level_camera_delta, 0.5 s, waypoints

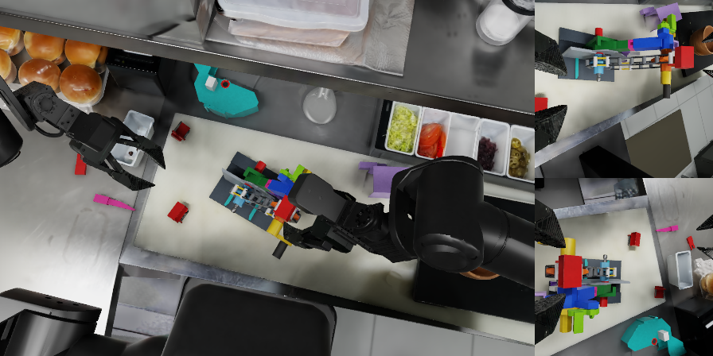R 51 805 135, -45 85 27, 48 -3 88, 55. L -219 829 211, 57 77 -29, -49 5 -87, 36. Camera 1110, 0 97 24, 100 0 0

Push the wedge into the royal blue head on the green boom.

R503494499501500500501 L500500500500500500501
